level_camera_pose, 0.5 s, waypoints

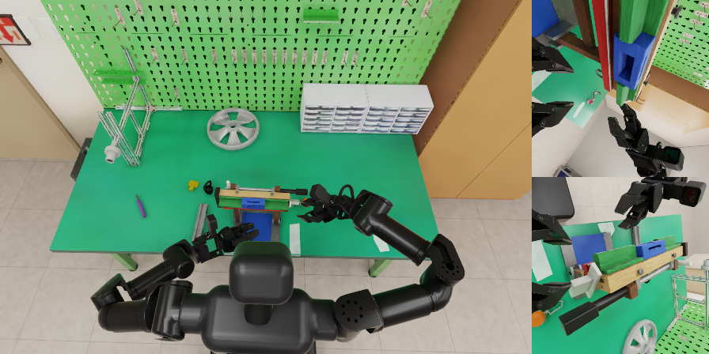R 140 1157 582, -68 68 28, 34 -5 94, 51. L -54 1216 528, 88 10 45, 45 -45 -77, 39. Camera 1428, 0 84 54, 100 0 0
R535789395432568528534495594051 L486804382588510545545455423039

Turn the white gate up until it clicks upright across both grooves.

R538793400407536510527544586056 L486804382588510545545455423041
